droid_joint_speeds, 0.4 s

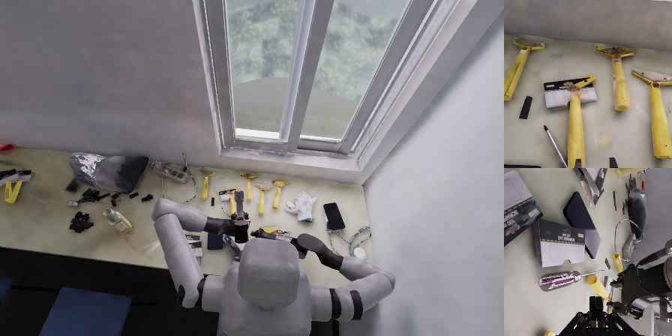R joints 30 48 -73 -116 -36 0 16, 310 62 100, 30 85 -43, 35 32 88, 0. L joints -91 34 126 -120 -129 -28 73, 414 140 85, 64 12 -76, 18 -98 -1, 36. Camera -99 48 1328, 54 3 -84, 8 -100 1

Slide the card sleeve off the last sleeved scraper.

[0.19, -0.07, 0.18, 0.35, 0.64, -0.28, 0.30, 1.00, -0.10, -0.02, 0.15, -0.08, -0.02, -0.14, -0.03, 0.50]
